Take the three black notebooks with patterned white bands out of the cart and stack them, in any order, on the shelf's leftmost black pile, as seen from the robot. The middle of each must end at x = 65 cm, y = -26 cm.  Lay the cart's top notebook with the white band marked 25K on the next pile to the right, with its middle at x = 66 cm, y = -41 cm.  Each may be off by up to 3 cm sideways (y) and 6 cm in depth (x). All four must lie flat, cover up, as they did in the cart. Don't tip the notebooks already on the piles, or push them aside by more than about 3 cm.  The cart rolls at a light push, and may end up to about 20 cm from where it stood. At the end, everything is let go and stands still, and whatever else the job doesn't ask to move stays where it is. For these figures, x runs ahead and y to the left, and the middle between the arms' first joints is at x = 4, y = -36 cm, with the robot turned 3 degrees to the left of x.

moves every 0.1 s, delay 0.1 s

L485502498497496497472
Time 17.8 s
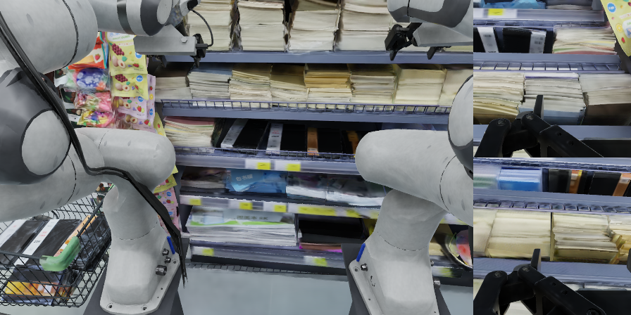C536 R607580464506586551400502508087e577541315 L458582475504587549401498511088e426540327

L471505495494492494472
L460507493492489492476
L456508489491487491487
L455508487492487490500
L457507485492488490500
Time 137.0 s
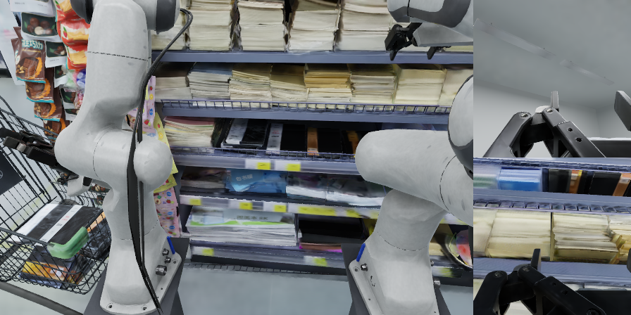C536 R607580464506586551400502508087e577541315 L366589402451427452430500571060e439531439

L497498466518481514500
L498499471518482515500
L497500476517482516500e476500500
L497502479516483517500
L497503483516482517500
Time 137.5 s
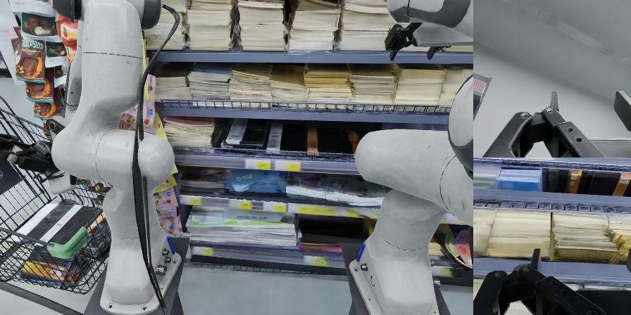C536 R607580464506586551400502508087e577541315 L366588390479434428418473550060e430530437

L497503486515482518500
L496505490514482519500
L496506493513483520500
L495509497511483520500
L495512499511483520500
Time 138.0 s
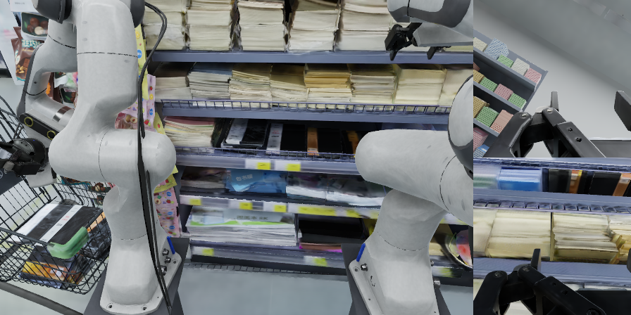C536 R607580464506586551400502508087e577541315 L367590384511449415418447521060e422530437

L494517503510483520500
L492521505510483520500
L490526508511484520500
L488530509511484520500
L486535512511485520500
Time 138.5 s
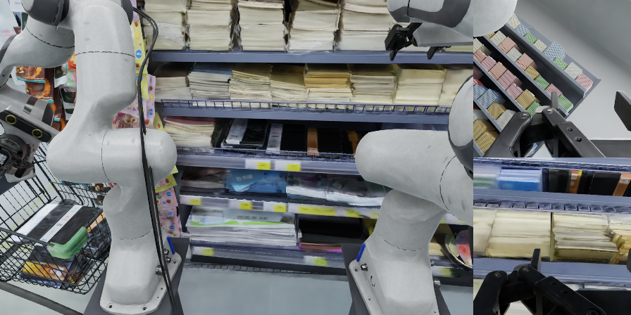C536 R607580464506586551400502508087e577541315 L368597386543469415430429490060e415533439

L485539514511485520500
L482543518510485520500
L480546520510486520500
L480535514506491516500
L478535514505492515500
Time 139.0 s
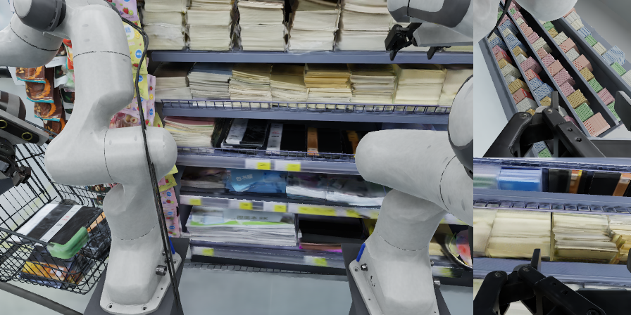C536 R607580464506586551400502508087e577541315 L367611392565494424451420464060e408538441

L478538516505492516500
L478537515504493515500
L475539515503492516500
L474541516503492517500e481522510
L473541516503492517500e481521508
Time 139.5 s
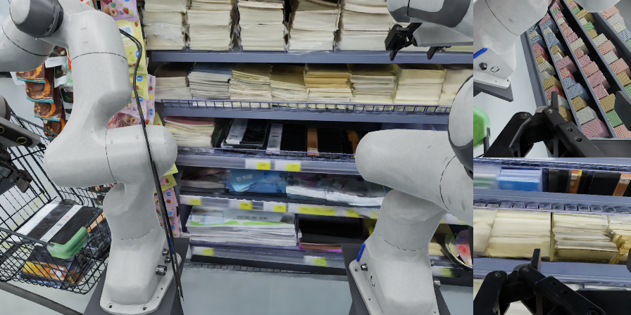C536 R607580464506586551400502508087e577541315 L363623399575512435471418451060e403543443

L472543517502493517500
L471544517502493517500
L470546518502493517500
L469547518501492517500
L468547517500492517500
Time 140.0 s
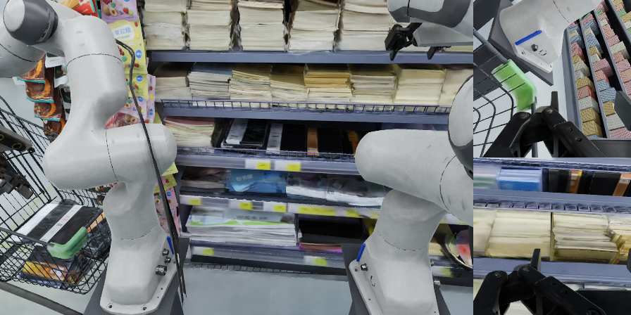C536 R607580464506586551400502508087e577541315 L357637408580531448493419442060e397547444

L467548516500492517500
L472537510498495513500
L472538510498496513500
L470540511498495514500
L468545514499494516500e485519503
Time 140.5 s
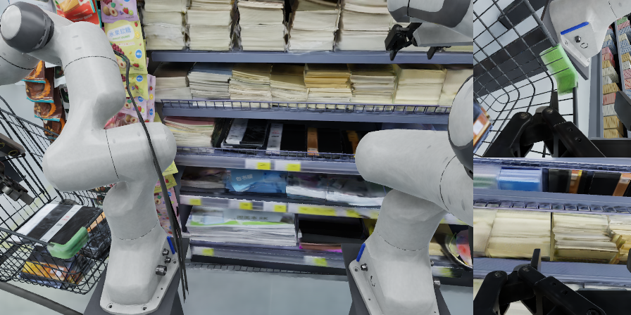C536 R607580464506586551400502508087e577541315 L351650416580544459512422439060e392552445

L471539509498495513500e487517502
L471540508498495513500
L469542509499494515500
L466546512499493516500
L471540508498494514500
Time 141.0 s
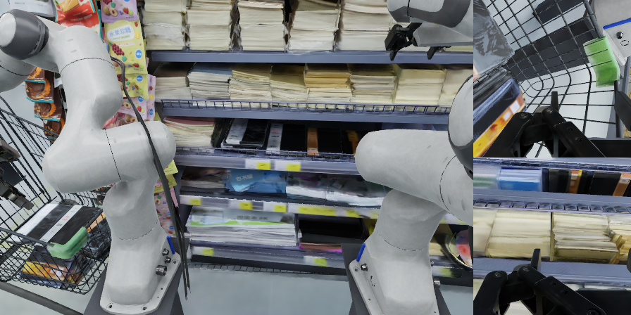C536 R607580464506586551400502508087e577541315 L343662423576557469530427439060e388555444

L470541508498494514500
L468544508498494515500
L465548509499494516500
L470541505498495513500
L469542504498495513500
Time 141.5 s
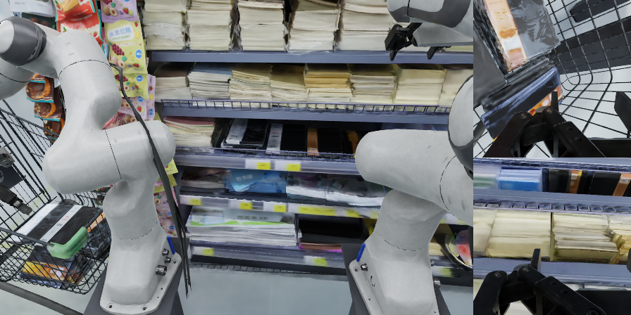C536 R607580464506586551400502508087e577541315 L336674429570568479547434440060e386559445

L466544505498494515500
L463548507498493517500
L468541503497495514500
L468542502497495514500e491519502
L465544503498495515500e491519502
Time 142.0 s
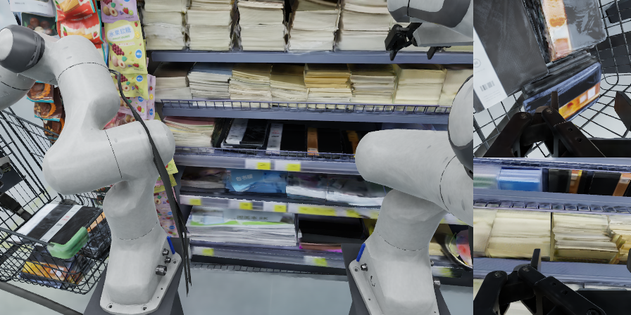C536 R607580464506586551400502508087e577541315 L328686435561578488561444444060e383564445

L462547504498494517500
L467541501498495514500
L467542499497495514500
L465544500497495515500
L461548501498495517500
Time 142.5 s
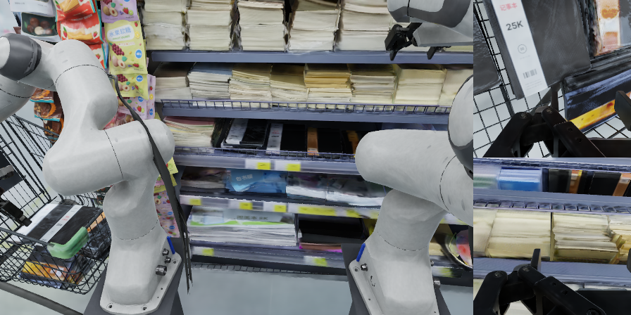C536 R607580464506586551400502508087e577541315 L318698440550587496573455449060e381568445

L467542498497496515500
L467544496497496515500
L465545496497496516500
L462548497497496517500
L467543495496497515500
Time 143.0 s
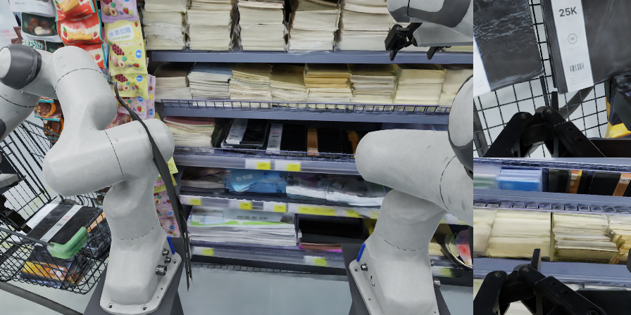C536 R607580464506586551400502508087e577541315 L309711444535594502583470454060e379574446

L470541493496497513500
L472537492496498512500e492526500
L474534491496498511500e493524499
L476530491496498510500
L479527490496499509500
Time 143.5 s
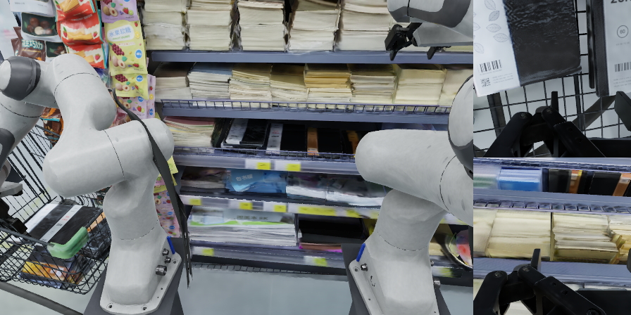C536 R607580464506586551400502508087e577541315 L303721446525597504588479458060e378580447

L481524490496500509500
L483522489496500508500
L484521489496500508500
L484521488496500507500
L484521488496500507500
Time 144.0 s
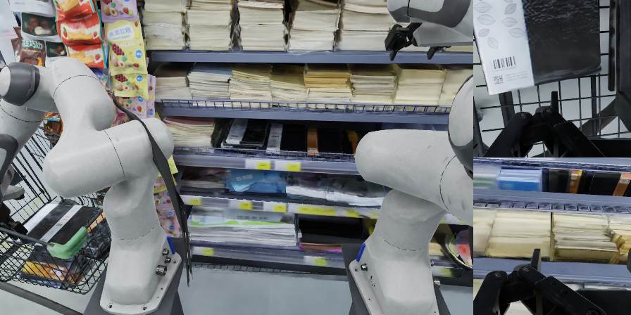C536 R607580464506586551400502508087e577541315 L300725447520598505590483460060e377583446

L486519487496501507500
L487517487495501506500
L489514487495502505500
L490513487495502505500
L490512486495501505500
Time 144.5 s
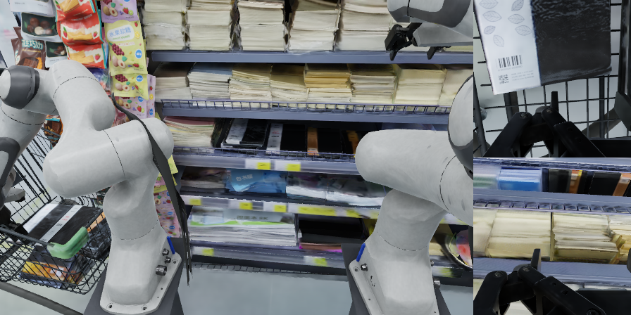C536 R607580464506586551400502508087e577541315 L299726447518598505591485461060e376585446

L491512486495501505500
L493511488496501504500
L495508492497501502500
L497503496
L498500499
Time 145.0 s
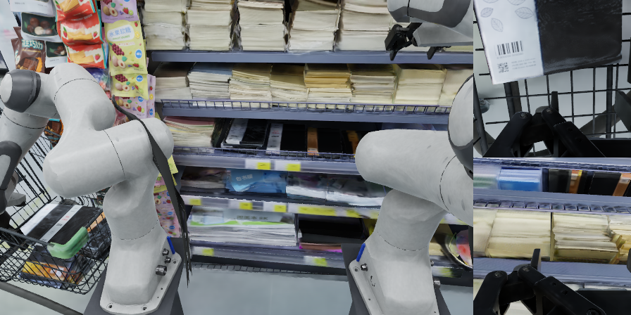C536 R607580464506586551400502508087e577541315 L297730444515599502591487460060e376587446

L499497499
L499497499
L500497498
L501498499
L502498499
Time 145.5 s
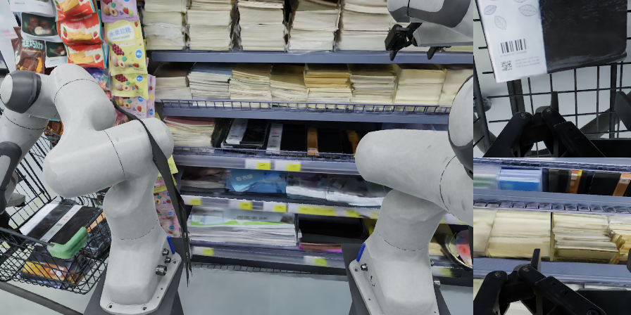C536 R607580464506586551400502508087e577541315 L296730444514599501591488461060e376588446

L503499500
L503499500
L503499500
L503499499
L502499499
L502499499
L502499499
L502499499
L502499500
L502499500
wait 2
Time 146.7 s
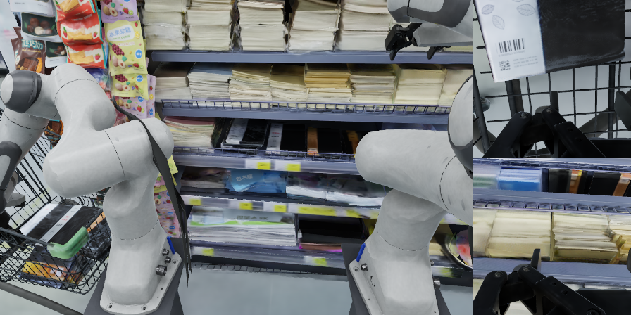C536 R607580464506586551400502508087e577541315 L296730444515599501591487460060e376588447

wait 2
L499505501
L498509501
L497513501
L496516501
L496515502
L496515505
L497514508
L497512511
L498510512
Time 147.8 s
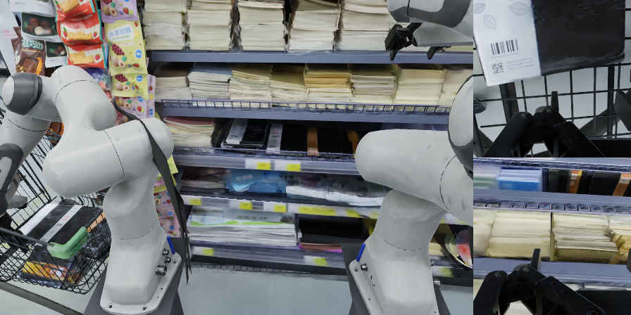C536 R607580464506586551400502508087e577541315 L297732444515599500591486460060e376590447

L497509510
L496509508
L496508506
L495508504
L495509504
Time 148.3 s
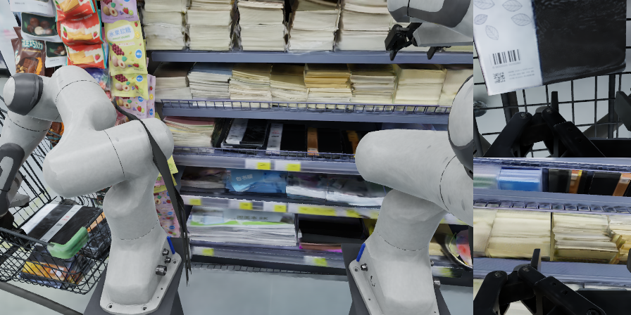C536 R607580464506586551400502508087e577541315 L298732446515599500591486460060e377590447

L495509504
L495508503
L496506502
L496504501
L496501500
L497500500
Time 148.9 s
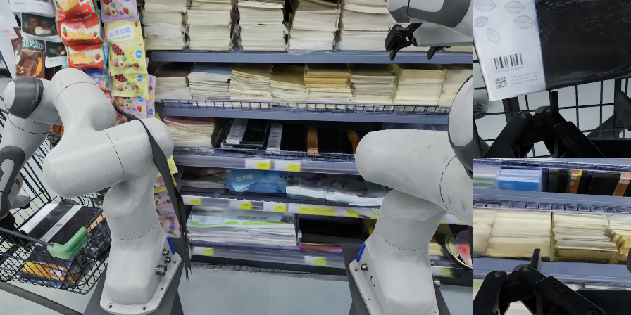C536 R607580464506586551400502508087e577541315 L297735446515599501591486460060e376592447

L498499501
hold
hold
L502499506
L502499511500501500500
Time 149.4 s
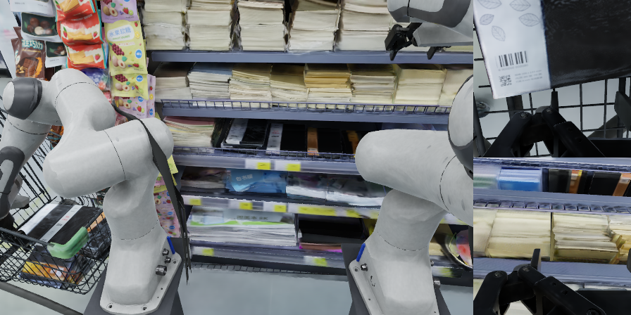C536 R607580464506586551400502508087e577541315 L296735447515599501591487460060e376592447

L504500514500501500508
L505501515500501500508
L508503516499501500514
L509503517499501500508
L507503517499501500505
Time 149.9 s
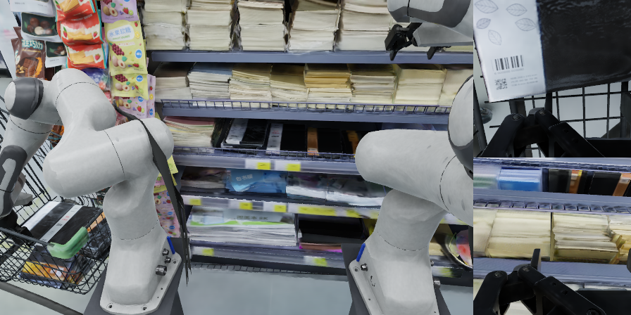C536 R607580464506586551400502508087e577541315 L298735452515599502591487460077e377592447

L506503517
L503502511
L503502509499502500500
L503502508499503500500
L503501506499503500500
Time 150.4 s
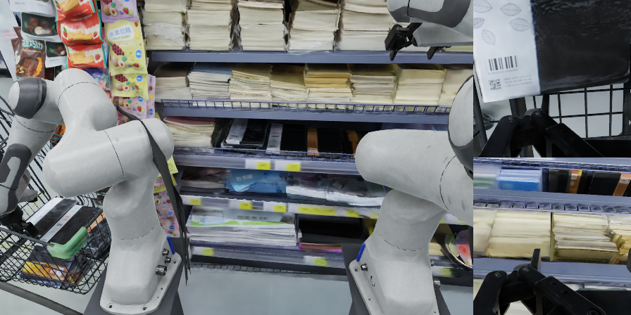C536 R607580464506586551400502508087e577541315 L299736457514599503590488459076e378593449

L505501507499504500500
L506501507499506500500
L506501508499506500500
L507501509499506500500
L506501507499505499500
